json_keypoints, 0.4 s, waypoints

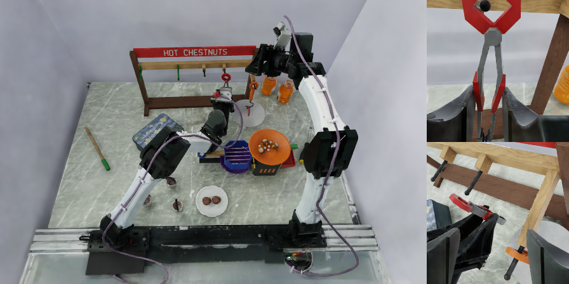R 530 -169 304, 70 58 -42, 44 -81 -38, 59. L 539 -72 173, 96 -14 25, -16 -98 9, 22. Camera -175 17 953, 52 -4 -85, -2 -100 3
{"right": {"points": [446.0, -237.9, 354.6, 512.9, -136.6, 319.5, 547.6, -201.0, 289.1]}, "left": {"points": [423.6, -56.1, 143.0, 535.3, -93.1, 174.6, 542.2, -51.4, 170.7]}}

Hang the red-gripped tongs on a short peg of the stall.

{"right": {"points": [446.0, -237.9, 354.6, 512.7, -136.4, 319.6, 547.7, -201.2, 289.0]}, "left": {"points": [438.9, -54.5, 139.5, 552.4, -80.9, 169.7, 555.7, -61.2, 168.1]}}
